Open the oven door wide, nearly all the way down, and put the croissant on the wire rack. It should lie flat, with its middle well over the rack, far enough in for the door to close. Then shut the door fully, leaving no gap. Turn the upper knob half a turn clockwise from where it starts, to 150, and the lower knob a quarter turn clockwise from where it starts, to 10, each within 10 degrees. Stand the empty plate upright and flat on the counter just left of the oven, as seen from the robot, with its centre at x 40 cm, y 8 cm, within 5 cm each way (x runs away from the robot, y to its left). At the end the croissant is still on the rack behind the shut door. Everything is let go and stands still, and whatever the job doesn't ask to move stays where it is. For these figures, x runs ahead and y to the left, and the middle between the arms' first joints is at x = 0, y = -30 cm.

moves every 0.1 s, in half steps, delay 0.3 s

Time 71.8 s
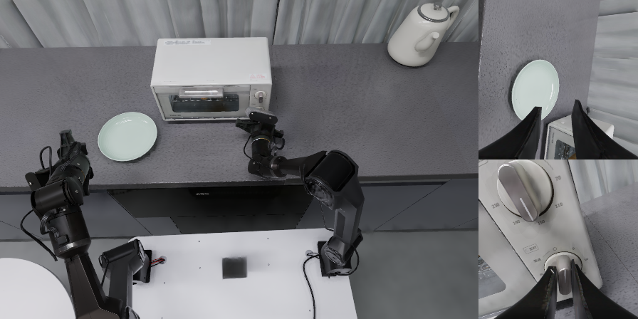C561 R518693401500517599591541493013 L404656341470559575495420560031

R500498500500522646500
R500498500500514600500
R500500500500508554500
R500500500500502518500
R498498500500500506500
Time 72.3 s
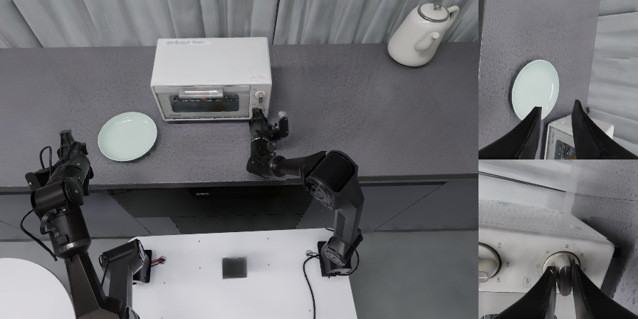C561 R517693401501517598507598483014 L404656341470559575495420560031

hold
hold
R500500500500498502517
R500500500500498502517
R500500500500498500510
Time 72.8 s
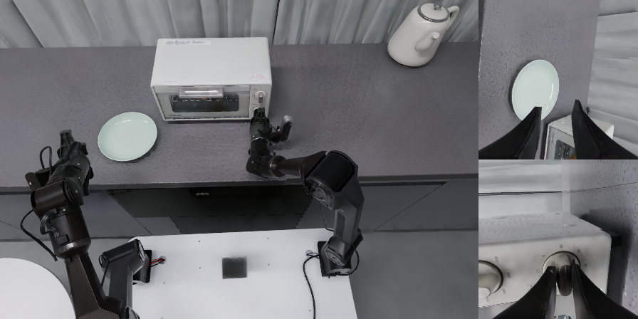C561 R517693401501517598499598483014 L404656341470559575495420560031

hold
hold
hold
R504498476
R504496452
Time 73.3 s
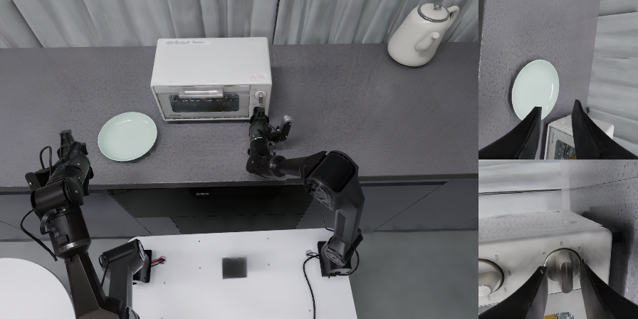C561 R516693401500517598498598483029 L404656341470559575495420560031

R504488436500502498513
R506484436500504498513
R510482446500504498507
R510490460
R510486454498504496518
